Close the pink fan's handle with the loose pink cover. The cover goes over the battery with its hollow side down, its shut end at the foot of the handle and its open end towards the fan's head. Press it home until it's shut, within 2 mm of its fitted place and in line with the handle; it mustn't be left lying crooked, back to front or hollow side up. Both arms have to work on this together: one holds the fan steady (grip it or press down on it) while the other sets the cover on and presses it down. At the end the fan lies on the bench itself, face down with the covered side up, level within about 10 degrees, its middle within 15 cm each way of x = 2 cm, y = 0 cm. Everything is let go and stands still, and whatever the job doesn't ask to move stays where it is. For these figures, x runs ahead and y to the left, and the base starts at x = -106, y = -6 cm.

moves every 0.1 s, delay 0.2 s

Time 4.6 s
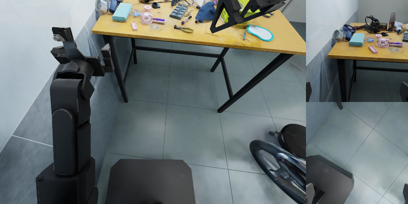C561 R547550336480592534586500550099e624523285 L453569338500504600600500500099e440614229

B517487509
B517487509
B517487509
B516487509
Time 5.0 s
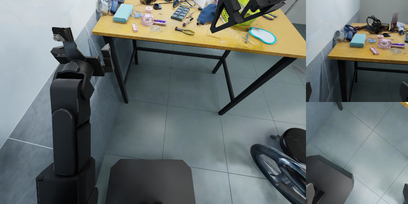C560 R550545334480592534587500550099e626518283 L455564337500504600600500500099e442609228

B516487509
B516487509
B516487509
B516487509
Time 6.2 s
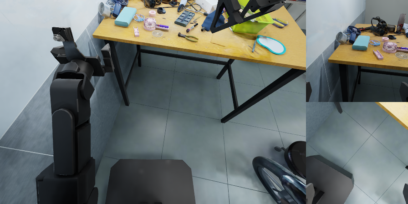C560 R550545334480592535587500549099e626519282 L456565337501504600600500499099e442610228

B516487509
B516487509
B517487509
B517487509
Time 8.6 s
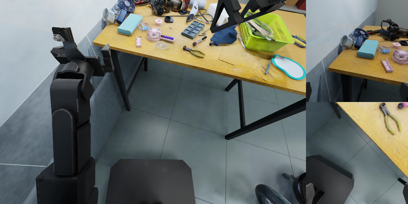C560 R552545332480592534587500550099e628518281 L457564334500504600600500500099e444609225

B516487509
B516487509
B516487509
B516487509
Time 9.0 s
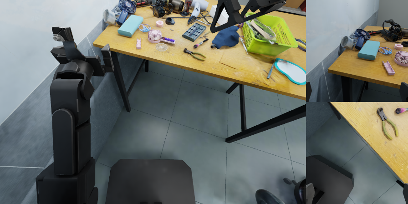C561 R551545334479592534586500550099e628518284 L456564336500504600600500500099e444609227

B516487509
B516487509
B516487509
B516487509
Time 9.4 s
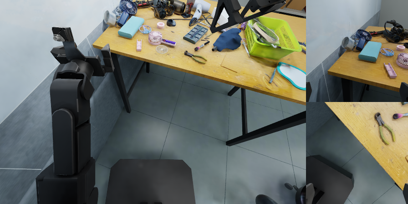C561 R548547331480592534587500550099e625520280 L453566333500504600600500500099e440611224

B516487509
B516487509
B516487509
B516487509
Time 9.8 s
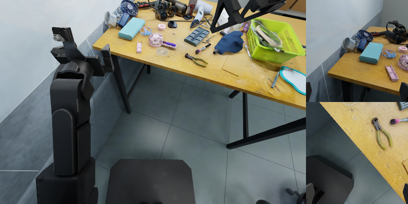C561 R550546335480592534587500550099e627520284 L455565337500504600600500500099e442611228

B517487509
B517487509
B517487509
B516487509
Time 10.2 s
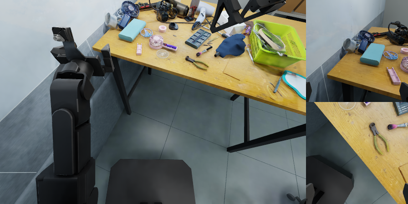C561 R553544334480592535587500549099e629517282 L458563338502504600600500498099e443608229

B516487509
B516487509
B516487509
B516487509
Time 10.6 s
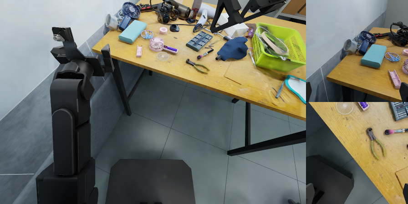C561 R551540336480592535587500549099e627514285 L456560339501504600600500499099e442605230

B516487509
B516487509
B516486508
B516486508
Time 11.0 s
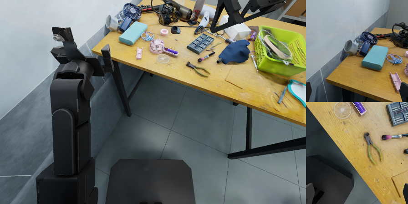C560 R550545335480592535587500549099e626518283 L455564338502504600600500498099e441609229

B516486509
B516487509
B516487509
B516487509
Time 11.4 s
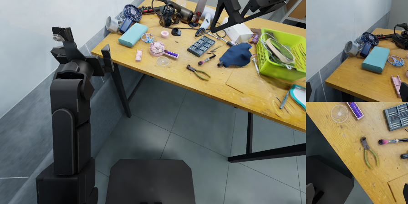C561 R550550336480592534587500550099e626524284 L455570338501504600600500499099e442615229

B516487509
B516487509
B516487509
B516487509
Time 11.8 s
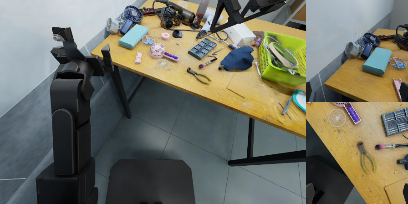C559 R549542336480592534587500550099e626515285 L454561338500504600600500500099e441606229

B512490506
B508493504
B504496502
hold
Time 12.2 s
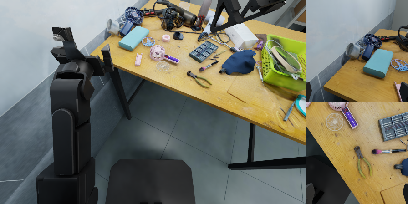C561 R551545335480592535587500549099e627519283 L456565337501504600600500499099e442610228

hold
hold
hold
R497501503500500508460 L509504503496501500460
R495501507499499515460 L517508507492501500460
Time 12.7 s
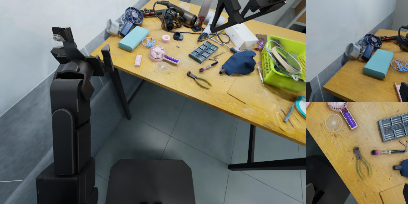C560 R549544335480592534587500550099e626518283 L455563337501504600600500499099e442608229

R501505510497500517460e512511486 L522505510492501500460
R505507512496501518477e513509484 L522505511492501500478
R508504513497502516493 L521509511491502500494
R504509511496502517500 L522511511491502500500e504498520
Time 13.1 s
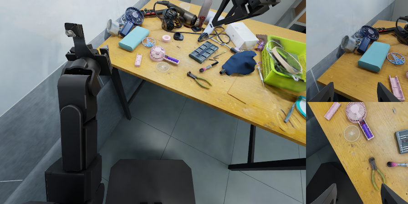C560 R545542337457584532581521554042e628522280 L461565339501516599600501499042e446608234

R502508511496501518500 L521510512491501501500e502497521
R504507511496501517500 L523511512491502502500
R505507513496501517500 L521511512491502501500
R503507513496501518500 L523512512490502500500
